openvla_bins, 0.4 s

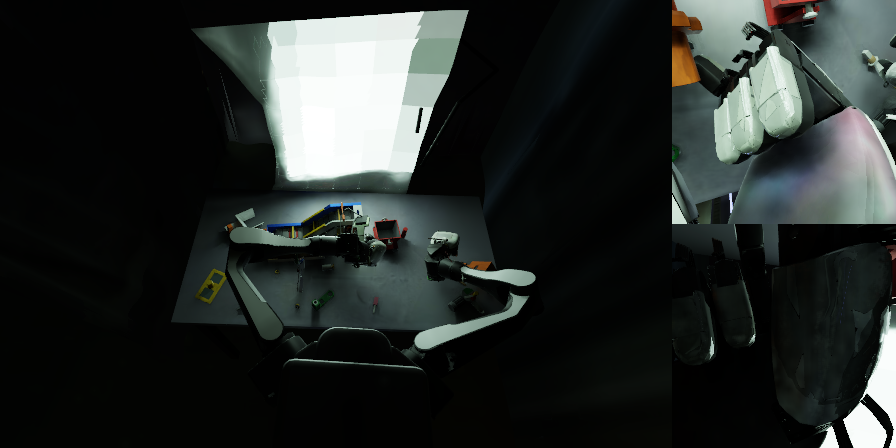R 377 128 1307, -15 43 89, -59 69 -43, 28, tips 30 98 74, 32 44 78, 27 73 8, 43 70 -3, 56 69 -17. L 57 76 1227, -55 7 83, 82 25 52, 18, tips 27 -91 78, 28 -46 80, 22 -72 16, 38 -71 6, 54 -70 -5. Camera 1221, 2 -54 -84

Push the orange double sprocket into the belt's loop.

128 128 128 128 128 128 85 128 128 128 128 128 128 128 128 128 128 128 128 128 128 128 127 113 137 127 126 129 0 128 128 128 128 128 128 128 128 128 128 128 128 128 128 128
